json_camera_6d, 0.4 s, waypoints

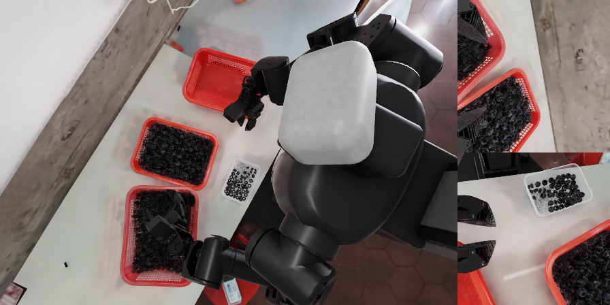R 62 -106 996, -11 44 89, -72 -65 23, 20. L -264 166 891, -57 -51 65, 72 -68 9, 92. Camera 1123, 0 -12 -99
{"right": {"position": [0.062, -0.106, 0.996], "rotation": [-0.681, 0.621, -0.388, -0.724, -0.650, 0.231], "gripper": 0.020}, "left": {"position": [-0.264, 0.166, 0.891], "rotation": [-0.395, -0.518, -0.759, 0.723, -0.685, 0.091], "gripper": 0.092}}

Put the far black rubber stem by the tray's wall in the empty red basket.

{"right": {"position": [0.085, 0.034, 1.026], "rotation": [-0.374, 0.900, -0.222, -0.904, -0.301, 0.304], "gripper": 0.019}, "left": {"position": [-0.264, 0.166, 0.891], "rotation": [-0.395, -0.518, -0.759, 0.723, -0.685, 0.091], "gripper": 0.092}}
